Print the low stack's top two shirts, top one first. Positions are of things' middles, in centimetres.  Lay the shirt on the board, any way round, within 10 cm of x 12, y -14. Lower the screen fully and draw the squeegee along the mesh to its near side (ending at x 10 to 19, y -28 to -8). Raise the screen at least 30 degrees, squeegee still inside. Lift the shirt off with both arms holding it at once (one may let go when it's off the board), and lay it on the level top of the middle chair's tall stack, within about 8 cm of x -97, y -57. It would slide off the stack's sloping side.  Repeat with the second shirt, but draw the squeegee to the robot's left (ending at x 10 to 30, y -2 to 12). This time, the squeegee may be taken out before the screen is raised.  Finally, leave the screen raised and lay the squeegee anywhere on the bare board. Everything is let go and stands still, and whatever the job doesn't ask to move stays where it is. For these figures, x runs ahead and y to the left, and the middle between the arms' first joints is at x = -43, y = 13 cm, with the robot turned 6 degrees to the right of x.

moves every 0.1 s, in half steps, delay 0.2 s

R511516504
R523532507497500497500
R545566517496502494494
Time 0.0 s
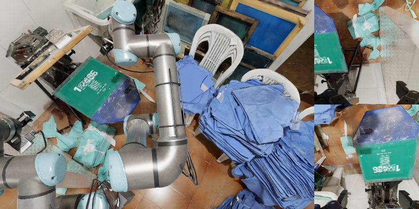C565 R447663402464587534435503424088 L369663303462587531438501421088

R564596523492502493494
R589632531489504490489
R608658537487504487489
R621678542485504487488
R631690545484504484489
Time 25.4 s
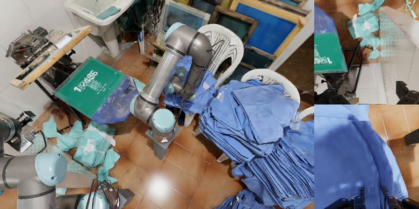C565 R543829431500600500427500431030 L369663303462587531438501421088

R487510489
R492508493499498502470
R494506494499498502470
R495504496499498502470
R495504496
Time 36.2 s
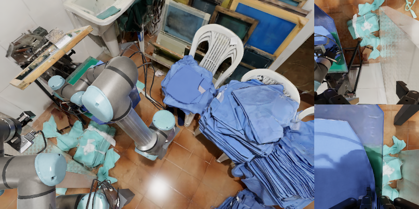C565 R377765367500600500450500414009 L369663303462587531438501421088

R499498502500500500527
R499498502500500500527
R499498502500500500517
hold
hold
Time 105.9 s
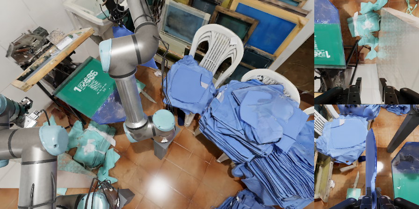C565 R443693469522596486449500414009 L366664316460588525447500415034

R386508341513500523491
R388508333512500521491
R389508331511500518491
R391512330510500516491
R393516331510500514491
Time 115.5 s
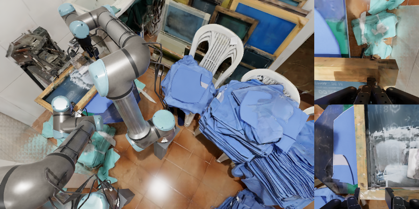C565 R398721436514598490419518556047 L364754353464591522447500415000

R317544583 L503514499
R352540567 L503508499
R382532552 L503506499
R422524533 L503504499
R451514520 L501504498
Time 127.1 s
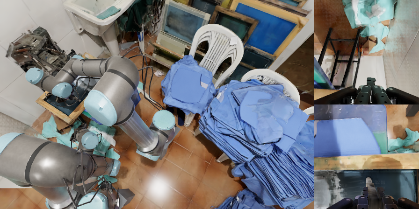C565 R369744376508598516444517419020 L375764330440571538447500415000

R491506482
R493506483
R492506485
R494506487
R494506487
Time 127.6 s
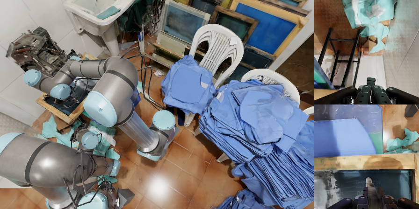C565 R368744374508598516444517419020 L375764330440571538447500415000

R494506487
R495506490
R495506490
R495506490
R495506490
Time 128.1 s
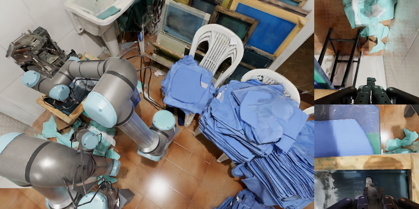C565 R367744372508598516444517419020 L375764330440571538447500415000

R495506490
R495506490
R495506490
R495506490
R497506491
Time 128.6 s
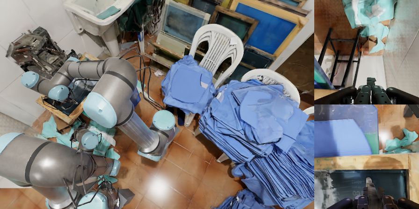C565 R366744371508598516444517419020 L375764330440571538447500415000

R496506492
R497506495
R499506496
R499506497
R499506497
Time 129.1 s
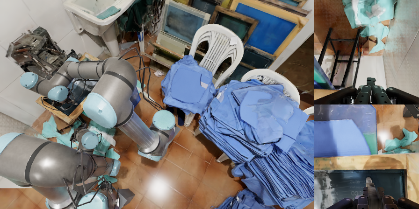C565 R366744370508598516444517419020 L375764330440571538447500415000

R500500500
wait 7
R501482503
R503464505
R516440509497500503490
R530416512494500504490
R574422518481498513490
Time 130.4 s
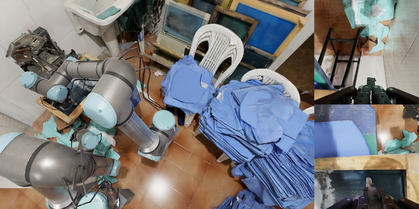C565 R366741370508598515444517419019 L375764330440571538447500415000

R616434525470498520490
R659452529458496526490
R686464531450496530490
R700472532446496535490
R708476532444496536490
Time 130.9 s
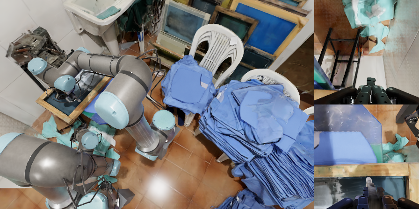C565 R381731374500600501444501417019 L375764330440571538447500415000

R711488525441496538490
R708496520441496540490
R704516508438496541490 L505510516
R700532498438498543490 L510520533
R695552484436500542490 L518538561
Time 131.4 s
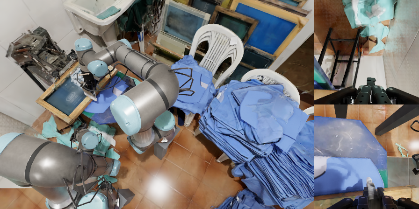C565 R410729379484595474448470420019 L375764330440571538447500415000

R692568472435500544490 L523552583
R679578466438502543490 L513552584
R668582462440502542490 L501546580
R633578466451502534490 L482536568
R604572471462502527490 L465528556
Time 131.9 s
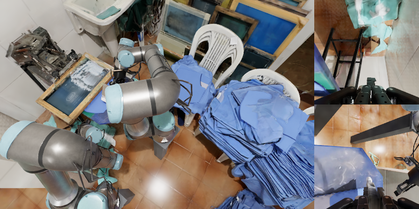C565 R442739377465574442460433438019 L377770340440570538447500415000

R571568477472500520490 L458516545
R545568483481500513490 L454508538
R526564490489500507490 L464492526
R515564492494500504490 L474480517
R508556494497500501525 L484458510
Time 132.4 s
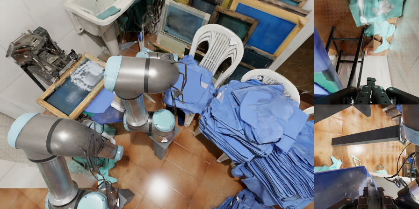C565 R455749374457559432468419450019 L373773348440570538447500415000

R503550497497500501525 L490436505
R504550499500500500525 L492404504
R504550501500500500525 L492376506
R513544513500500500517 L487352508
R520538521 L484338510
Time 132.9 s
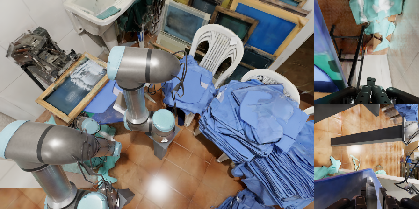C565 R456757374456557431469418451034 L370766349440571537447500415000

R536524543 L479330512
R552512561 L474324515
R554476579513500492500 L469322519
R553444589526500483500 L463320522
R547412595540500475495 L458322526
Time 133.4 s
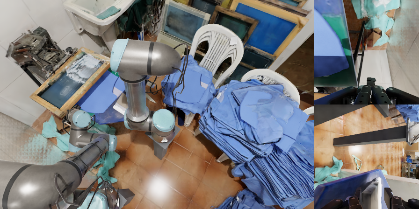C565 R461762380456558431469418451044 L368740352440571537447500415000

R539390599550500468495 L453324527
R531394586548500469494 L448326531
R523406571542500474490 L443326534
R514432547529500482500 L443342534
R510458528518500489500 L443356534
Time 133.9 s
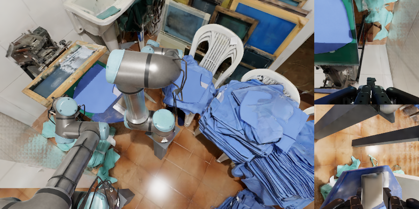C565 R467749394465576445459435436039 L361714356440571537447500415000

R489478528514500490500 L446374531
R471490531514500490500 L448386529
R438498554525502483500 L453402527
R411502574533504477500 L458416524
R377506599543506472500 L485446508
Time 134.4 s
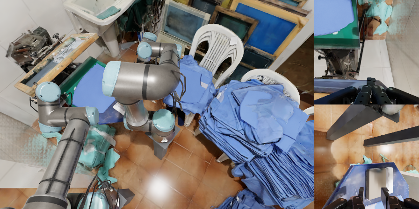C565 R467744399470583453456444430034 L354695361440571538447500415000

R352508618550508468500 L511470491
R338508628554508465500 L542496474497500497500
R330510634556508464500 L567510461497500495500
R340512622551508466500 L582548462489500482514
R353516610548506469500 L590578468482500471510
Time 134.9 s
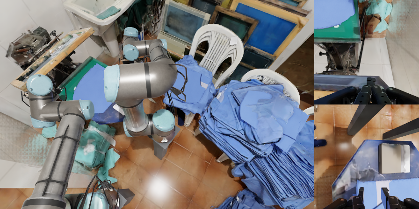C565 R447745416484596475446471421034 L354688361440571537447500415000

R365540597540506475500 L599622480469500452524
R377562588532504479500 L607658489460500436524
R402570569523502487500 L601682499455500431525
R424572551513502492500 L592694507456498429527
R450554530508500496500 L573692515460496436515
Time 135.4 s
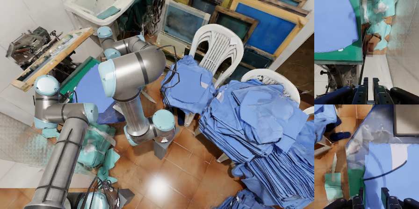C565 R426750432498600497441496419034 L368704358457586527446500416023

R471536518 L556690522464496442514
R485520508 L534686532471496453500
R492510504 L516684541476494458500
R496504501 L502674545480494466500
L493666546482494471500
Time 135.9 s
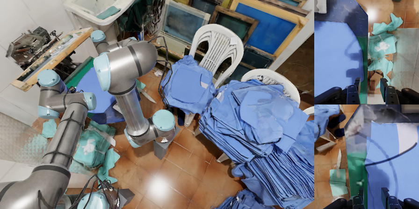C565 R421757435500600500441500419034 L377732361486599509448500415038

L491638539487496477500
L491614533489496482500
L493578523494498487500
L495548515496498492500
L496526507
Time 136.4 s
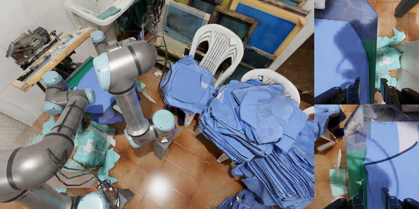C565 R420757435500600500441500419034 L377753367499600501450500413038

L497512503
L497506501
hold
hold
hold
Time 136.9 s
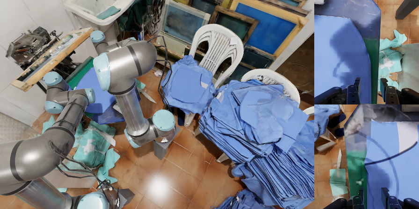C565 R420757435500600500441500419034 L376757368500600500450500413038

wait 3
R504510501 L502510501
R506520500500502500500 L503518503
R508532501 L503530503500502500500
R511542499 L506540502
R511544499 L506542502
R509544499 L506540502
R506540500 L504538499
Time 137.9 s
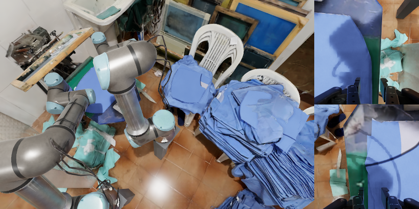C565 R421760435500600500440500420034 L376759368500600500450500413038

R504538499 L504536499
R503536499 L504534499
R501534498 L503532499
R501528498 L503524499
R501520498 L503518497
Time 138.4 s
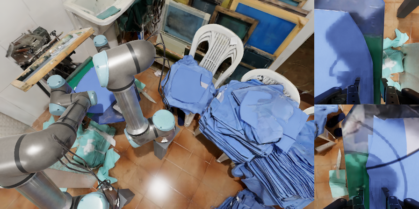C565 R422766435500600500440500420034 L376765369500600500450500413038

R500514500500502500466 L503510497500502500462
R500508500500502500466 L503506497500502500462
R500506500500502500466 L503504497500502500462
R501504498 L503504499
R501504498500500500479 L503502499500500500478
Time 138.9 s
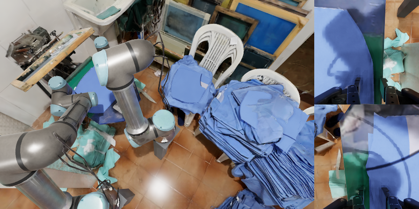C565 R422768436500600500440500420021 L376767369500600500449500414022

R502502501501500498491 L501502496497500501491
R502500501501500498491 L501502496497500501491
R502500501501500498491 L499502497497500501491
hold
hold
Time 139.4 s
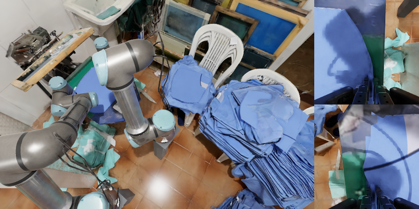C565 R422768435500600500440500420009 L377767369500600500449500414009

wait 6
R500490500 L500488500
R501480498 L500478500
R501464496 L502464501
R503450497 L504450501
R508426496 L512432502
R515410492 L521418500
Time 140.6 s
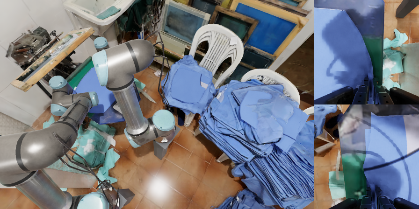C565 R422766435500600500439500420009 L377765368500600499449499414009

R528386484 L537400497
R539368477 L550386495
R549350472 L561382493
R555338467 L570382491
R560330463 L576392491
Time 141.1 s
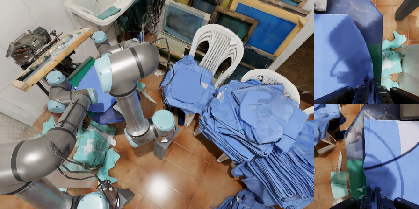C565 R425754433501600500440500420009 L381754368500600499449499414009

R563324462 L581404491
R565316456 L585416490
R567310455 L589424491
R564312453 L588434495
R561314455 L587444499
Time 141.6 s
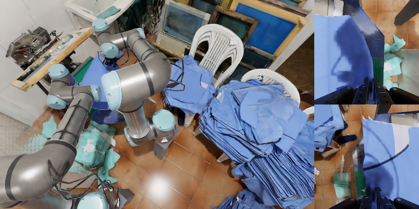C565 R435726426500600500440500420009 L394738366500600499449499414009

R553322459 L582454506
R546328462 L576460512
R540336467 L572468519
R535344469 L568472524
R530362474 L559478526
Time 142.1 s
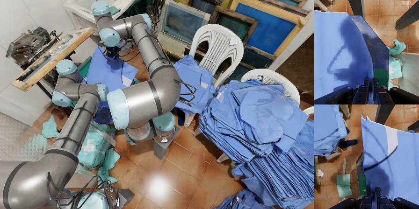C565 R443700420500600500440500420009 L406732366500600499449499414009

R524380478 L553482526
R518408483 L539488523
R513430487 L529492520
R507454492 L518494514
R504470495 L511496510
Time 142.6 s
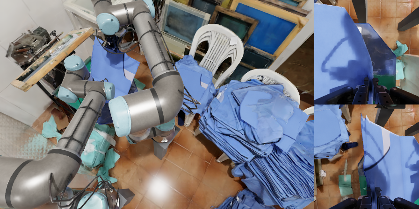C565 R446684417500600500439500420009 L413729370500600499449499414009

R503482497 L506496506
R503488499 L503496503
R503492499 L501496503
R503492499
R501494498
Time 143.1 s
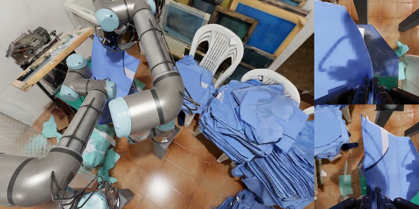C565 R447680417500600500440500420009 L415729371500600499449499414009

R501496498
hold
hold
hold
hold
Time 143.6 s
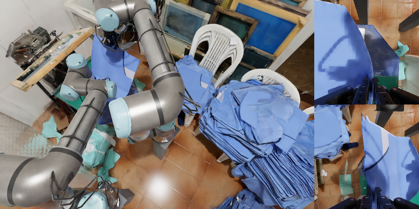C565 R447679417500600500440501420009 L415729371500600499449499414009

hold
L500500500500500500525
L500500500500500500525
L500500500500500500525
L500500500500500500525
L500500500500500500513
hold
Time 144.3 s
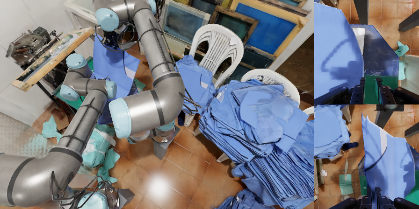C565 R447679417500600501440501420009 L415729371500600499449499414028

hold
hold
hold
hold
hold
